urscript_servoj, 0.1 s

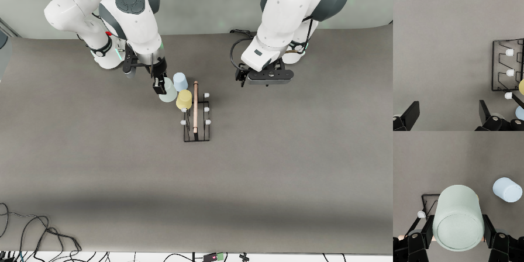R joints 50 -2 -3 -123 0 122 139, 360 -123 271, 1 4 -100, -100 2 -1, 67. L joints 38 -27 -67 -121 -25 108 -17, 402 219 330, 0 1 -100, 0 -100 -1, 85. Camera 798 34 936, -34 -4 -94, 0 100 -4
servoj([0.8661, -0.0294, -0.0510, -2.1497, 0.0058, 2.1377, 2.4231]) # right
rq_move(61) # right
servoj([0.6686, -0.4651, -1.1611, -2.1102, -0.4423, 1.8808, -0.3011]) # left
rq_move(9) # left

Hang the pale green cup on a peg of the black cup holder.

servoj([0.8338, 0.2532, -0.0776, -1.8230, 0.0188, 2.0545, 2.3417]) # right
rq_move(178) # right
rq_move(10) # left
